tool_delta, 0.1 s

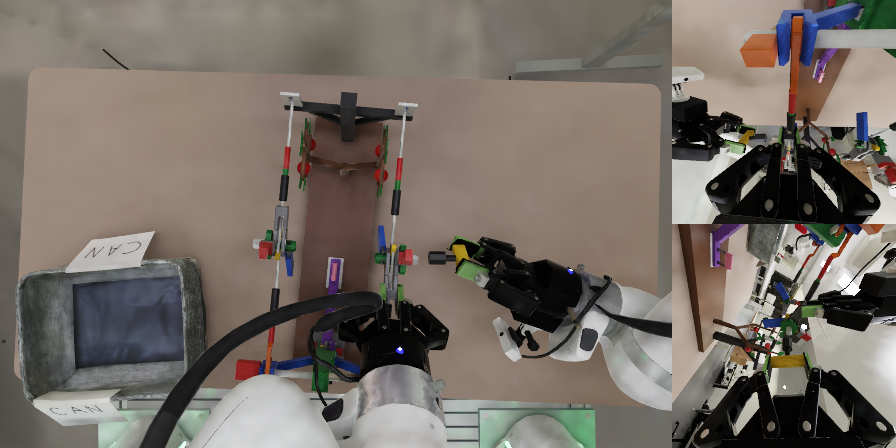R 161 638 -30, -93 -12 34, -7 -85 -51, 56. L 61 622 -83, 5 88 48, -100 0 9, 18. Camera 852, -2 100 2, 100 2 0

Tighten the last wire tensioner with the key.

R503502501499501500460 L500500500500500500482
